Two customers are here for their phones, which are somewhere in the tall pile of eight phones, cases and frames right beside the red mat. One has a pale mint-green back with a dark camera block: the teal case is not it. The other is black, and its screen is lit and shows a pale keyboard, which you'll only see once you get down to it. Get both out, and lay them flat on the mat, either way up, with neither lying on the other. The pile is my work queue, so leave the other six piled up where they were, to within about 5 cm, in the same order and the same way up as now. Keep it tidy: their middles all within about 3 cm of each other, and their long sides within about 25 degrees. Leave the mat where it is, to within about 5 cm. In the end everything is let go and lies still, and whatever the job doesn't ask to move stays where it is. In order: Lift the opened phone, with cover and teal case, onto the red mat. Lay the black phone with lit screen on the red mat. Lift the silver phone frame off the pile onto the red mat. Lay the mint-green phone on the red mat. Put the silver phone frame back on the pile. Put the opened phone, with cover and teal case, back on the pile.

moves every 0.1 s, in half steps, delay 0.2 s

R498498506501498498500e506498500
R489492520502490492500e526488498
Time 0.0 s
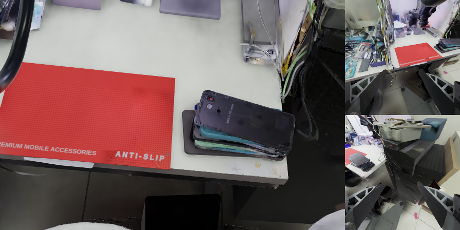C558 R641638331463559572589502545082e618617224 L439635312524559577596500471083e483618213

R475486538507480485500e554474496
R454484550508472482500e575460497
R430488555508466482500e592446502
R404498551506460483500e601434512
R381514537502458488500e604422523
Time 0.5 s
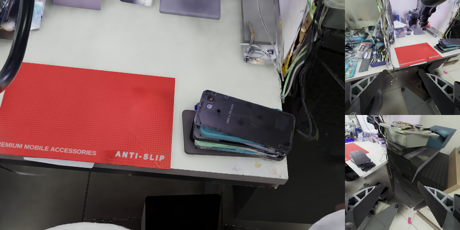C558 R630633343456559568577486562082e633607226 L439635312524559577596500471083e483618213

R366530518497458495500e602414535
R360548490492460499500e593412545
R366560465486466504500e580412553
R379566446483472507500e565418559
R401568436481478506500e552428561
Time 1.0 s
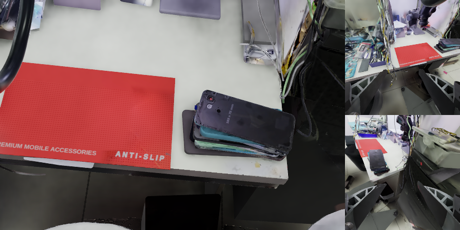C558 R601640345439561552556486582082e653591234 L439635312524559577596500471083e483618213

R425562434480484504500e538442557
R447548443482490503500e525458546
R469530460489494501500e514476528
R487514481e505490512
R496502494
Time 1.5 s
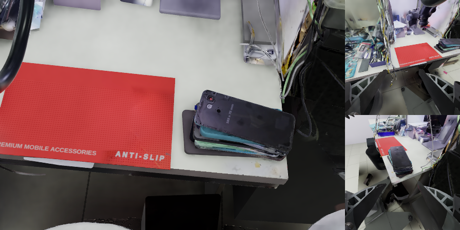C558 R584653332432564535546500589082e663577245 L439635312524559577596500471083e483618213

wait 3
Re499500502
R495500503499500502500e499504502
R492500506499502504500e499510504
R488500511499504504500e496514505
R485500514496506505500e496520507
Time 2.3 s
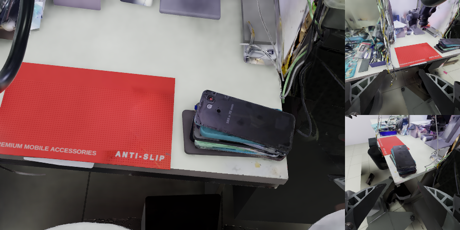C558 R582653333431563535546501589082e663578247 L439635312524559577596500471083e483618213

R477498518496506507500e495524509
R472496520497506510500e494528513
R465494522497506510500e491530514
R462496521495506509500e491534520
R453492523496504511500e489534526
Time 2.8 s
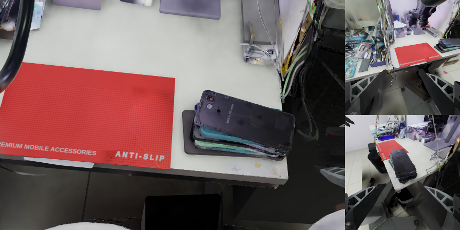C558 R576652336429561536550507587082e662583250 L439635312524559577596500471083e483618213

R448490523494502511500e488536532
R443490521494500511500e486536537
R436486521494498511500e486534544
R434488516493496508500e484532549
R430484515494492506500e484528556
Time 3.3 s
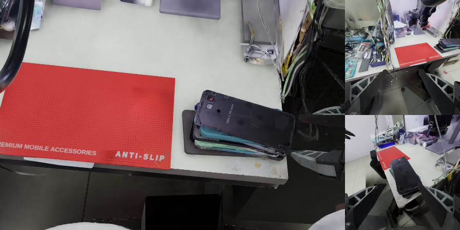C558 R561650341423556533549518585082e659591260 L439635312524559577596500471083e483618213

R429484511494490504500e482524562
R430486509496490501500e483516566
R432488503496488499500e482510570
R435488500497484497500e481504572
R444492499496484492500e480496574
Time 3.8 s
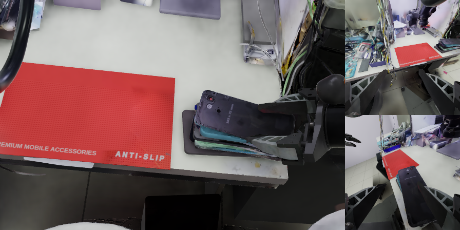C558 R545647342420556523542523588082e655595273 L439635312524559577596500471083e483618213

R453496497497484489500e480488574
R461498496501484485500e481480572
R472504497502484482500e482472570
R484508499502484480500e482464568
R495510503503486478500e483458564
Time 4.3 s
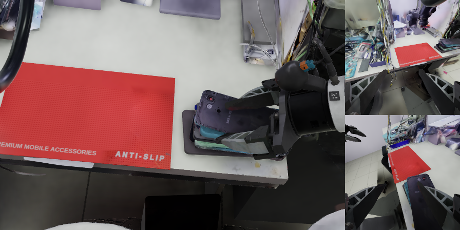C558 R535647340425565511532522592082e651592290 L439635312524559577596500471083e483618213

R508512509504488474500e483454558
R517512512504490474500e485452554
R524512516504492474500e485450546
R534514519505494472500e487450540
R537510522506494475500e489450534
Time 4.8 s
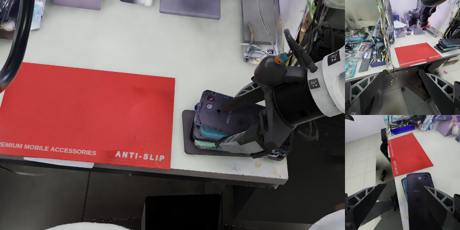C558 R538651341441581505527513596082e647580304 L439635312524559577596500471083e483618213

R540508526507496477500e491450529
R542506526507498477500e491454522
R541504524505500478500e492460518
R535502522504500482500e493466515
R531502521504500487500e494472511
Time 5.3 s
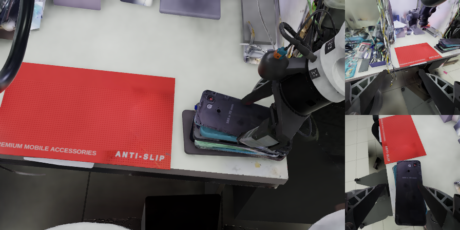C558 R548653346458590508526504596082e645570310 L439635312524559577596500471083e483618213

R524500516503500490500e498478508
R513500511502500494500e497486503
R504500506e497494503
hold
hold
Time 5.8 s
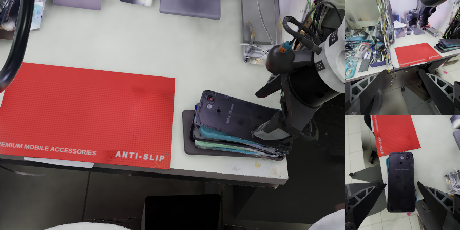C558 R552653349463593509526501596082e645566311 L439635312524559577596500471083e483618213

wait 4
R501506498
R503514499
R503518499
R503514497e494488506
R501512498e493484508
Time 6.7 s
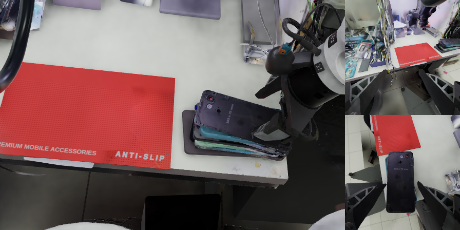C558 R553655349463593509526501596082e644565312 L439635312524559577596500471083e483618213

R503510503
R502512501
R502510501
R501512498
R500512500e491488508
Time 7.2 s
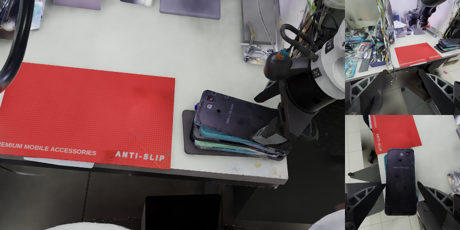C558 R553657349463593509526501596082e643564313 L439635312524559577596500471083e483618213

R501512498e491484510
R503508503
R502508501
R500508500
R500510500
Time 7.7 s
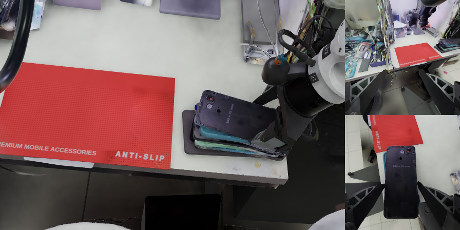C558 R553660349463593509526501596082e642563314 L439635312524559577596500471083e483618213

R500510500
R503510499e494492506
R501510498e494490506
R502508501
R501504503501500498460
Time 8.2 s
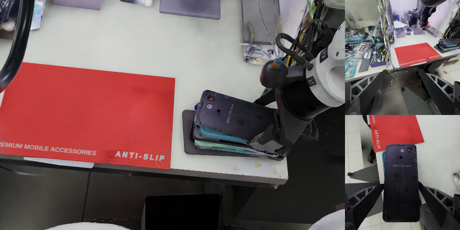C558 R553662349463593509526501597082e641562315 L439635312524559577596500471083e483618213

R502502501501500498460
R502502501500500500460
R502502501500500500460
R502502501500502500460
hold
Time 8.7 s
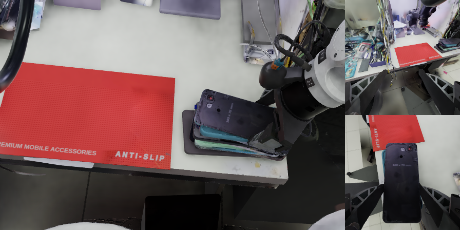C558 R552662349464593509526500597075e640562315 L439635312524559577596500471083e483618213

hold
hold
hold
R501488498
R501476498
R497466501
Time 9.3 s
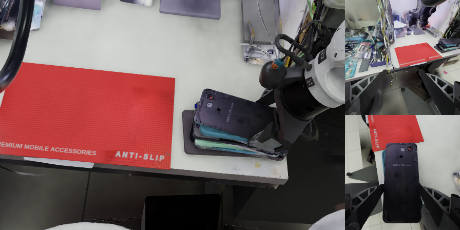C558 R553662348464593509527501596075e641561315 L439635312524559577596500471083e483618213

R492464506
R492476504
R492486504
R495492503e497488503
R495492503
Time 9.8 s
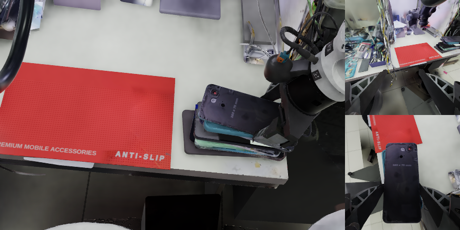C558 R553658348464593509527501596075e642560314 L439635312524559577596500471083e483618213

R495494503
R491494501
R493496502
R496498501
hold
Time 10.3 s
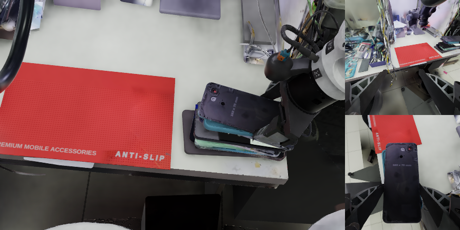C558 R553657349464593510527501596075e641559315 L439635312524559577596500471083e483618213

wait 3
R491502503501498498490e491502508
R462506507503496497490e467510525
R422512508503492497490e435522544
R382514500501488496490e406534556
R353512486501488498490e385544555
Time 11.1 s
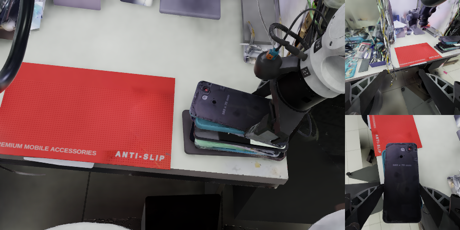C558 R542658350466593510523498597075e631562320 L439635312524559577596500471083e483618213

R338508467499488502490e378550545
R345504452496488505490e386548528
R371498452496492505490e407542516
R418496467497496503490e441528506
R467498485e477512501
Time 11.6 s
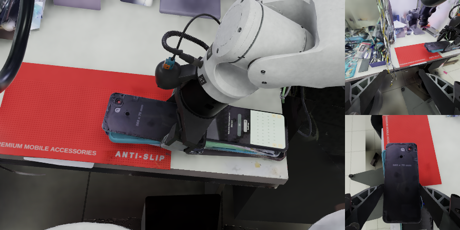C558 R507659341463593506514499599075e609570329 L439635312524559577596500471083e483618213

R496502499
hold
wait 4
R499524502e496512499
R499570502e487534494
R501586496e483540493
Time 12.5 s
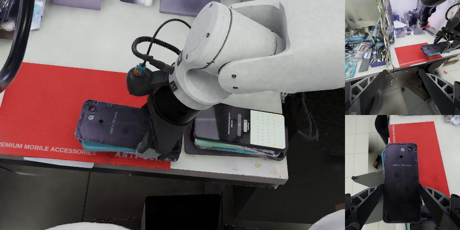C558 R504660341463593505514500599075e603574329 L439635312524559577596500471083e483618213

R505554491e491524495
R499514496
R497500497
R497500497
hold
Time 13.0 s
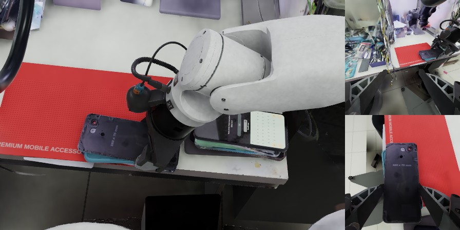C558 R505671340463593505514500599075e602578329 L439635312524559577596500471083e483618213

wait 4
R500504500
R500506500
R500506500500500500514
R500502500500500500507e497488503
R503500499500500500506e497488503
R505500504
hold
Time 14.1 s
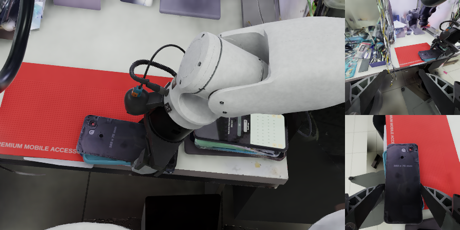C558 R504672340463593505513500599081e601578329 L439635312524559577596500471083e483618213

hold
R502490501
R502478501
R499468502
R499466502e497458510
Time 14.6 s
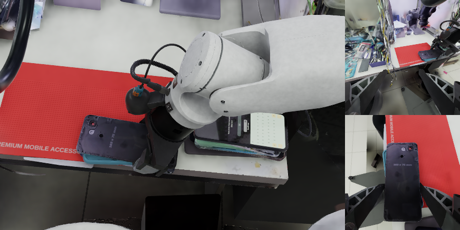C558 R505670340463593505513500599081e601576329 L439635312524559577596500471083e483618213

R499466502e494452511
R501468504
R498470499
R498478499
R499488504e494472504
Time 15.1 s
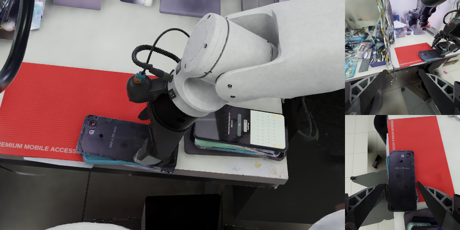C558 R505663340463593505513500599081e601569331 L439635312524559577596500471083e483618213

R501496503e492476504
hold
hold
hold
hold
